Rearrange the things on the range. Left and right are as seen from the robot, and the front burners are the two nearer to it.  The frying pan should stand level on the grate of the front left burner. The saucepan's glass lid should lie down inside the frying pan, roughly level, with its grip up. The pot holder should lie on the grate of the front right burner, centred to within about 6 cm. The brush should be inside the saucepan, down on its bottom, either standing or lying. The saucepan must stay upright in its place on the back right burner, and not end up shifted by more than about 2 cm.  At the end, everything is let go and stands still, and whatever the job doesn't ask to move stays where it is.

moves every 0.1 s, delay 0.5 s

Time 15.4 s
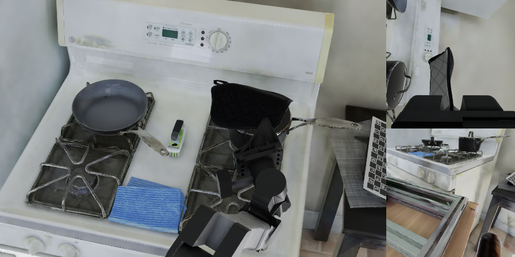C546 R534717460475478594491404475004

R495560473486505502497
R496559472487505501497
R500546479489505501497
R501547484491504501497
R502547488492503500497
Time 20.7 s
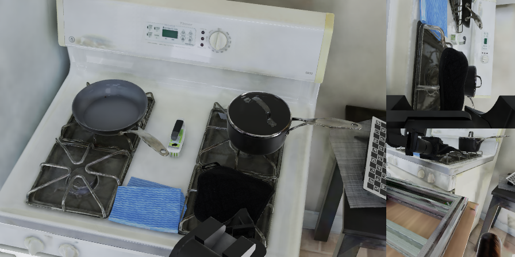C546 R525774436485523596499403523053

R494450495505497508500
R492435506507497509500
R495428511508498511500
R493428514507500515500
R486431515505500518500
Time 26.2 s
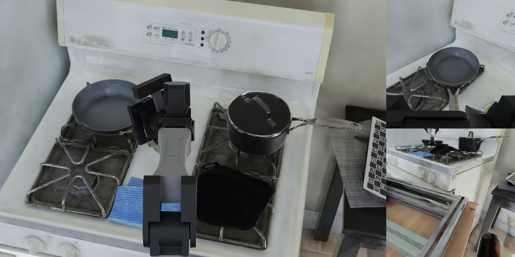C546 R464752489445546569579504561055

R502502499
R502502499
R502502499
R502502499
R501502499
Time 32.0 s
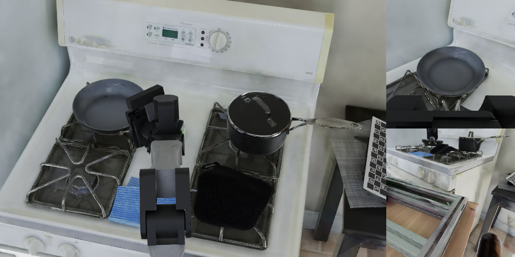C546 R458766499445539574581502559030

R499421501515497504490
R499421502515497504490
R499421502515497504490
R498423503516497503490
R497426505517496503490
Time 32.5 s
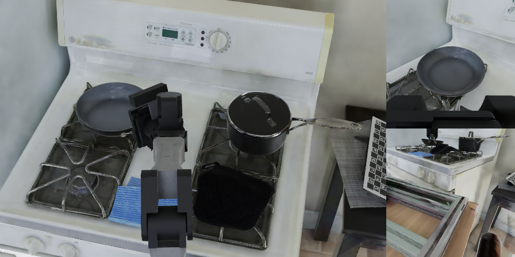C546 R460764496446544572582506557030

R495430508519496502490
R494438509518496501490
R495452508516497500490
R497472507511498500490
R498492507507500499490
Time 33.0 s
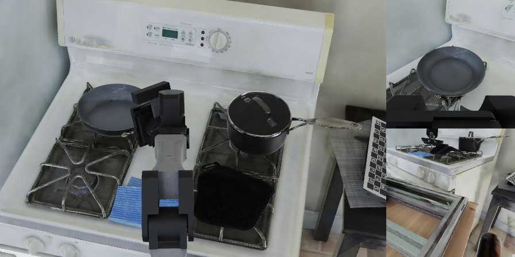C546 R462761494446545571582510556030

R500508506
R501515504
R502516503
R502516503498502499490
R503516503498502499490
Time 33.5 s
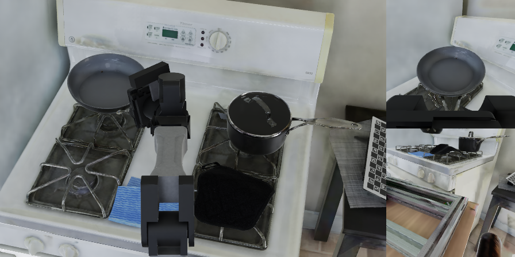C546 R460742495442532575580503561030

R503517503497502499490
R503517502497502499490
R502517501496501499490
R501516500497501499490
R500514500497500499490
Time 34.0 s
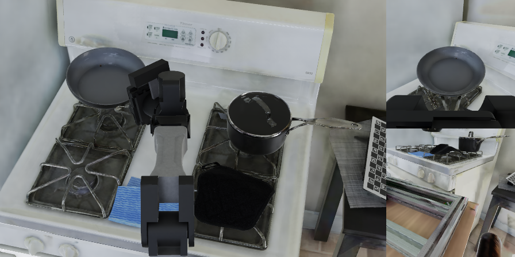C546 R460740496442530576579501561030

R496511487498498500490
R491507475499496500490
R486501462499495500490
R481484452501493500490
R482458465508494501490
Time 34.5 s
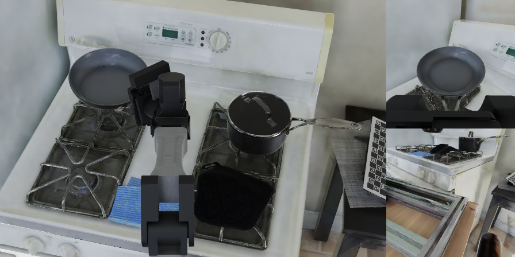C546 R461742497443531577581501559030

R479439468514492502490
R479434468516492502490
R482442470514492502490
R480454465511491502490
R478465460509491502490
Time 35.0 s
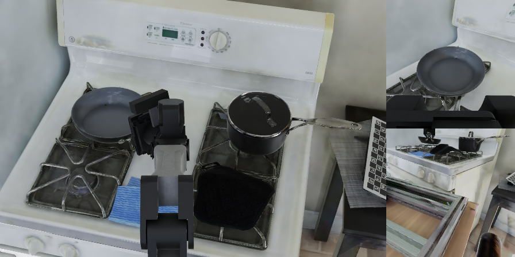C546 R460761485443543570580509559030

R478473458506491502490
R477477455505490503490
R476477456506489503490
R479476459507490503490
R481486467507491502490
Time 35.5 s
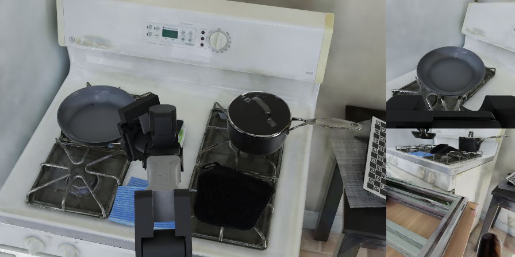C546 R455752475440537571578503563030

R482496475507491502490
R485504481507492502490
R488498486506493502490
R490497491505494502490
R490494497507495502490
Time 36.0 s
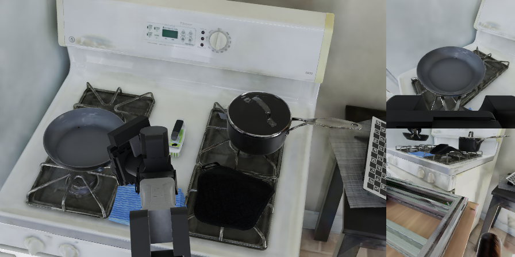C546 R450755459437539567574505567030

R490496500507495502490
R490501498505495502490
R491505498503495501490
R491508497501495501490
R491509496500495501490
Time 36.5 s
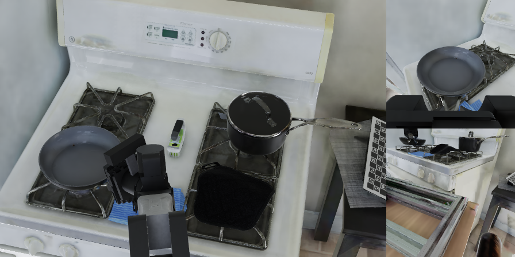C546 R448763454435540565572504569030

R491509495500495501490
R491508495500495501490
R492507496500495501490
R492503496500496501490
R492503495500496501490
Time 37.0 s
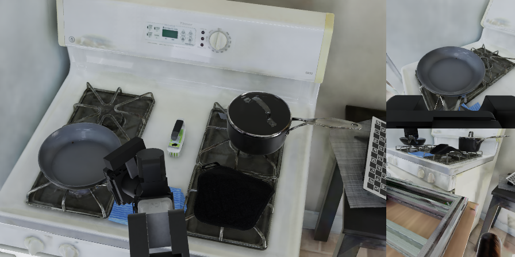C546 R448765454435536567572501570030

R492503494499496501490
R492503494499496501490
R492503494499496501490
R493503494499496501490
R493503495499496501490
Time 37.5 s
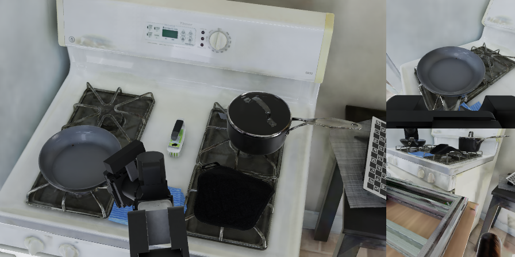C546 R448767455435536566571500570030

R495503495498496501490
R496503496498497501490
R497503496
R499502497
R500502498
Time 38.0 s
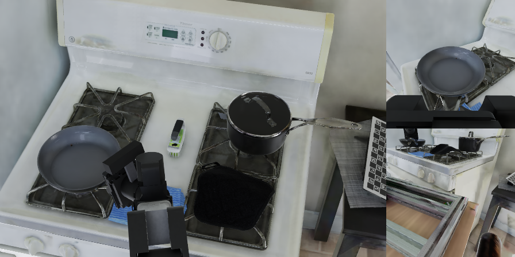C546 R447767454434536566571499571030

R500502499
R501502499
R501502499
R501502499499501500522
R501502499499501500522
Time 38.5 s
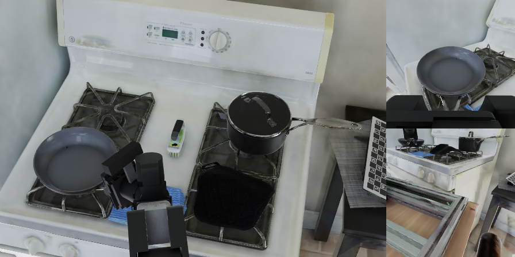C546 R446767454432535564568500573030

R501502499498501500521
R504510496494502499500
R505515494491503498500
R505515494491503498500
R505515494492503498500
R505514494492503498500
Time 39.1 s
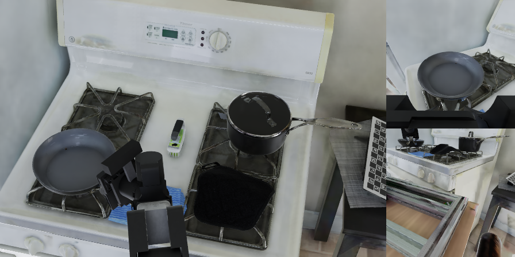C546 R445764455430531564567497574050

R505513495493503498500
R504512495494502498500
R503496496496502499500
R502481498
R501466499
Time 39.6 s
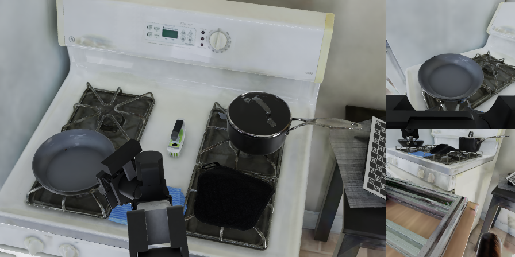C546 R445764455430531564567498574050

R500457501
R500456501
R500459500
R502462499
R504462499
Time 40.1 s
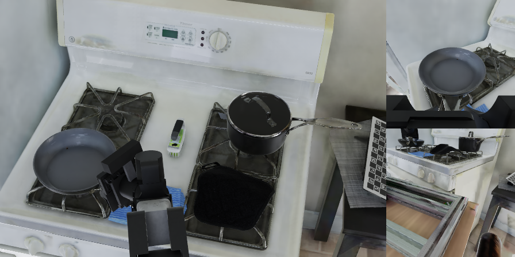C546 R446765453431536563568502573050

R516467504500501501500
R529472508501502502500
R533481509501502502500
R537489510502501502500
R535493511504499503500
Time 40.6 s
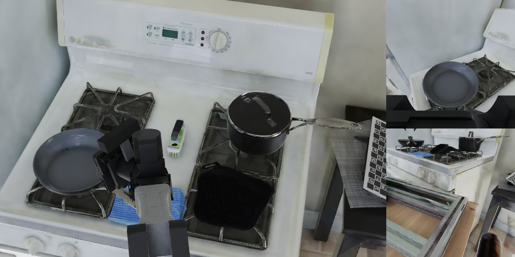C546 R446748454431535564568500573050

R536497514505497503500
R527499513504497503500
R527502515504496502500
R528503516505496502500
R536502519506497503500
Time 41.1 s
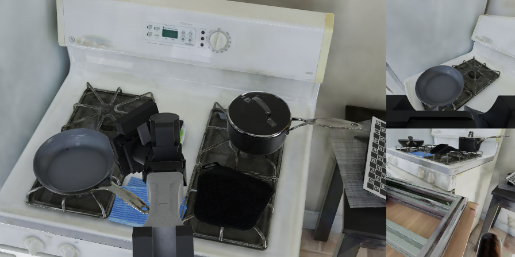C546 R457739458436534568573502568050

R531503516505498502500
R530501516506497502500
R530498518507497502500
R536497521508497502500
R532499518507498502500
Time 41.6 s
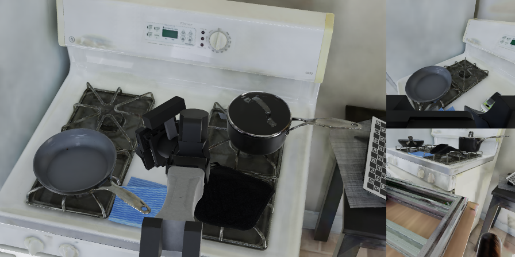C546 R470738462437531571575502566050

R533501517508498502500
R532500518508497502500
R538499522509497502500
R533498519509498501500
R534499517509498501500
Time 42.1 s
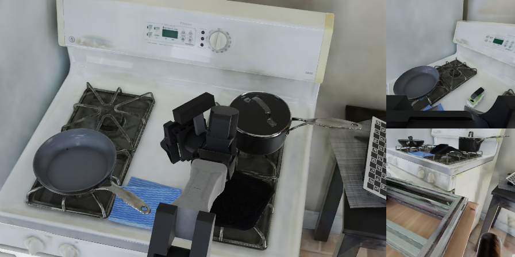C546 R484739468438528574577504563050

R534499517508497501500
R540499521509498501500
R534501517508498501500
R534503515507499501500
R534503516507498502500
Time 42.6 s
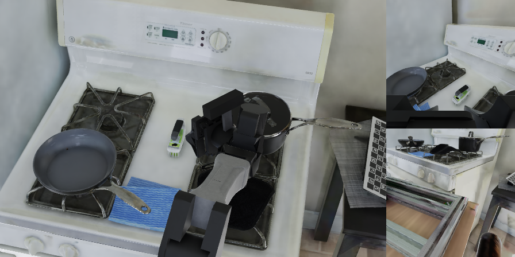C546 R498740473440524576579505561050

R540501520507499502500
R534502515506499502500
R536504513506499502500
R536505514506498503500
R541505518506498502500
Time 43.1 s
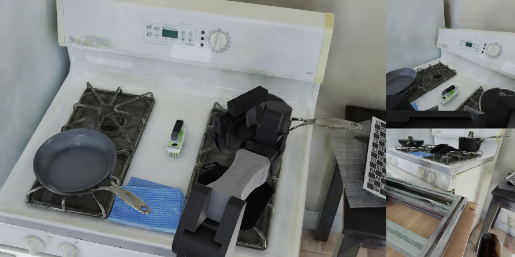C546 R511739479442520579581503559050

R543507516506499502500
R539508512505499503500
R531509509503499503500
R524509508503498503500
R519508507503497502500
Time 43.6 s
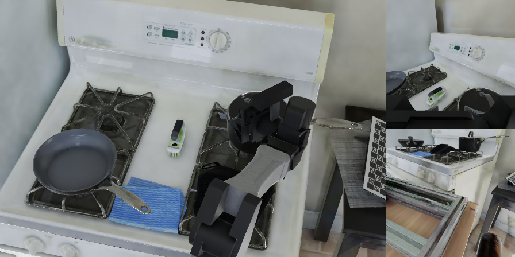C546 R525738485444515581582502557050

R516510505503497502500
R516511503502498502500
R515513502501498502500
R516513502502498501500
R515513502502498501500
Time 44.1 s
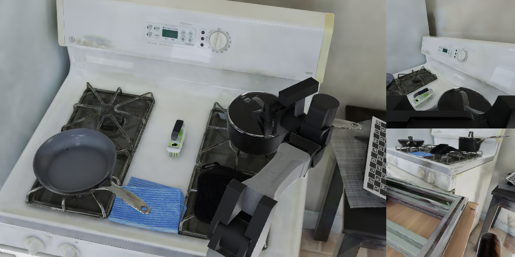C546 R538738491446510584584501554050

R514515501501498502500
R513515501501497502500
R511515500501497502500
R508515499500497501500
R506515498
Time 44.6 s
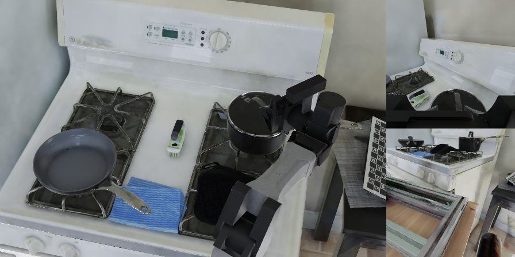C546 R542737493447508584584501554050

R506515498
R506516498
R506517498
R506516498
R504510498
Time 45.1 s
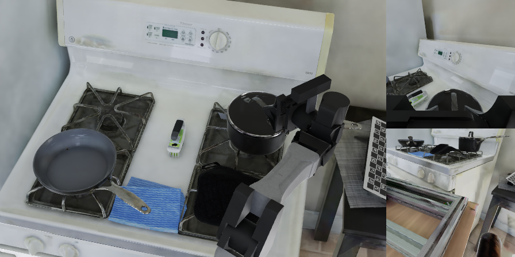C546 R544736494447507584585501553050

R501502499
R499496500
R498496501
R499496502
R499496502
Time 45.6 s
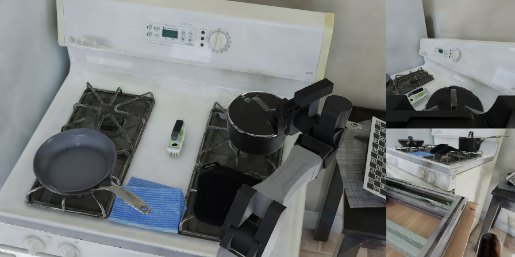C546 R545741493445508583584504555050

R499497501
R499497501
R499498501
R499499501
R499499500
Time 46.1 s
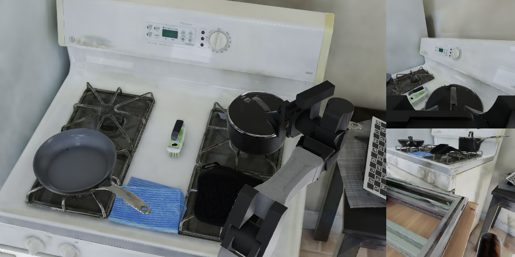C546 R546741493445507583583504555050

R495505508501501501500
R491512517
R492513515
R489522520499501503500
R489525521498502504500
R492523522498503504500
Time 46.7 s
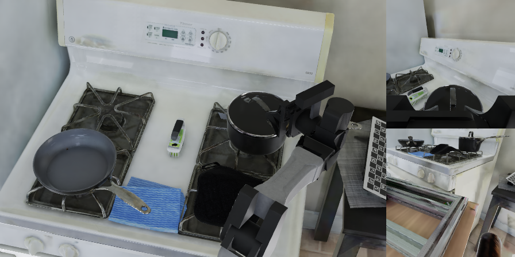C546 R546741493445507583583502555050

R496516517498504503500
R498509515499504502500
R499505513500504502500
R499505514500503502500
R498510514499503502500
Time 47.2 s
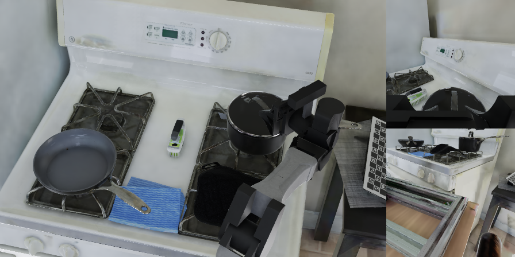C546 R542744497443505582582499557050

R497513514499503503500
R496514513498503503500
R496513513498503503500
R498510511498503503500
R499507508498503503500
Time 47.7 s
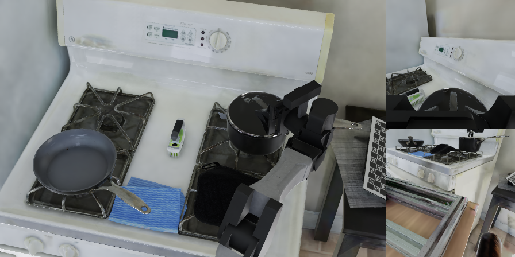C546 R540746501443504582582499557050

R500505506498503503500
R500505506498503502500
R500506506498503502500
R500506506498503502500
R500506505498502502500
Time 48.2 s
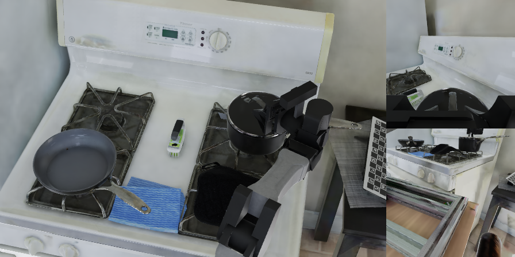C546 R539749504443503582582499557050

R500506503498502502500
R500504501
R500502500
R500502499
R500502499
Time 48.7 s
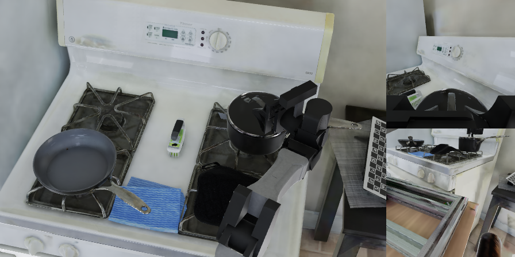C546 R539749505444503583583500556050

R499502499
R499502499
R499502499
R499502499
hold
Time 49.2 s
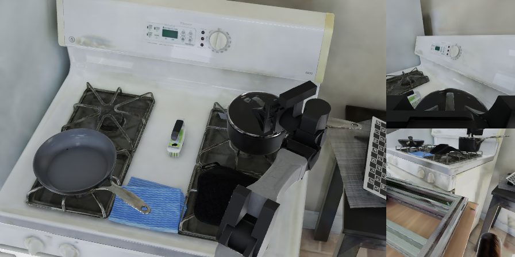C546 R539750506446503584584501554050

hold
R499498499
R500497499
R500496500
R500493500
R500493500
R500493500
R500494500
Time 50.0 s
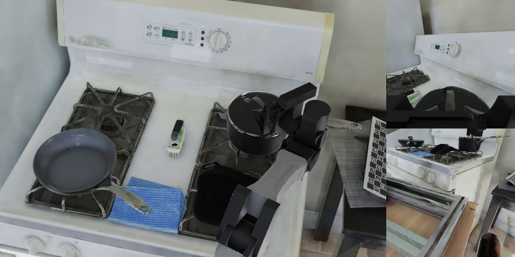C546 R539752505446504584584503554050

R500494500502499499460
R500494500502499499460
R500494500502500499464
R501494500502500499486
R501494501501500499489
R501494501501500499489
R501494501502500499489
